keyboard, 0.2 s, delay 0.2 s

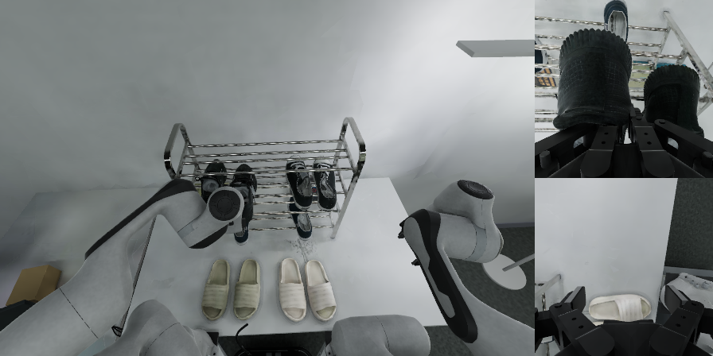R 453 752 324, -2 100 0, 12 0 -99, 85. L -145 692 484, -13 80 59, -99 -5 -15, 6. Camera 1135, -1 76 65, 100 2 0

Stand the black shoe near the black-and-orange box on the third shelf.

L> f1 w12 x5
